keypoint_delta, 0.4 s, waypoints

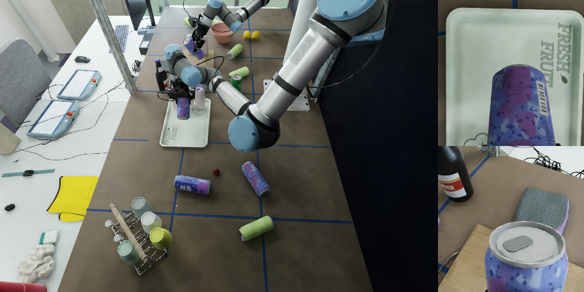R -177 862 1390, -50 85 -18, -38 -3 92, 66. L -194 853 869, -1 100 6, -100 -1 1, 66. Camera 1009, 0 82 57, 100 1 0

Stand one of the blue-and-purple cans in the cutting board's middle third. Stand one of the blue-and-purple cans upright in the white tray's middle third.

R509525482382424599456428531 L481513463480474540380474598
